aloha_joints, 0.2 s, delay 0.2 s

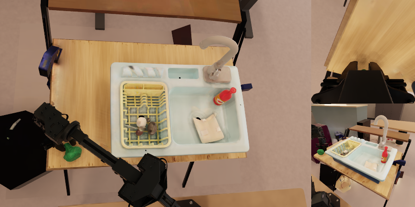R joints 49 48 -39 6 100 23, 255 324 26, -32 -20 -93, 45 -89 3, 17. Camera 158 244 775, 25 -22 -94, -10 -97 20
[0.862, 0.837, -0.672, 0.101, 1.752, 0.397, 0.34]

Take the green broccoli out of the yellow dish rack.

[0.854, 0.867, -0.687, 0.122, 1.757, 0.369, 0.00]
